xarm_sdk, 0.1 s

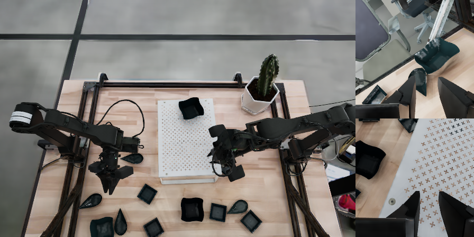R -62 -92 206, -8 58 -81, 92 36 16, 18. L -162 280 119, -91 5 -41, 26 84 -47, 19. Camera -305 24 1040, 43 0 -90, 1 -100 0
right.set_servo_cartesian([-62.4, -92.4, 205.6, 168.5, -34.4, 117.6])
right.set_gripper_position(187)
left.set_servo_cartesian([-162.3, 280.1, 119.5, -130.8, -51.5, 120.9])
left.set_gripper_position(205)

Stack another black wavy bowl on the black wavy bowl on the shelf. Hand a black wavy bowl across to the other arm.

right.set_servo_cartesian([-76.0, -93.2, 201.9, 165.1, -32.4, 127.0])
right.set_gripper_position(197)
left.set_servo_cartesian([-168.6, 282.5, 114.8, -132.4, -49.2, 117.8])
left.set_gripper_position(194)
